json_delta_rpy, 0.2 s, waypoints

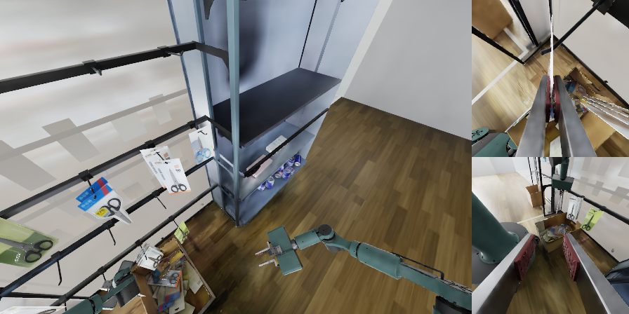R 444 -98 621, -23 85 -48, 96 26 0, 30. L 360 552 432, -9 50 -86, 99 0 -11, 2. Base. Camera 304 0 1383, 68 0 -73, 0 -100 0

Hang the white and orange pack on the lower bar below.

{"right": {"position": {"x": -0.1, "y": 0.0, "z": -0.1}, "rotation": {"roll": 0.0, "pitch": 0.1, "yaw": 0.0}}, "left": {"position": {"x": 1.3, "y": 1.6, "z": -0.8}, "grip": 0.00}}
